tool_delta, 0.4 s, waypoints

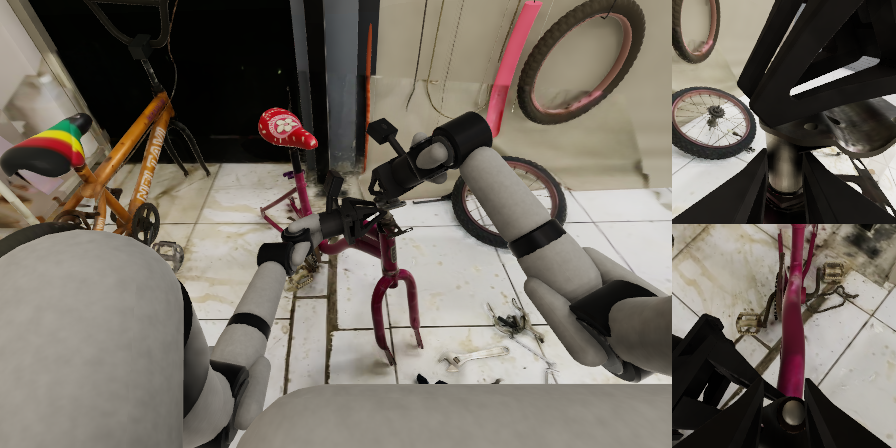R 73 452 531, -45 76 46, 77 8 64, 26. L 78 497 511, 95 -5 31, 29 -27 -92, 21. Base. Camera 923, -2 73 69, 100 3 0

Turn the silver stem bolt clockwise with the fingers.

R496504498547498468499 L500500500500500500494 B500500500
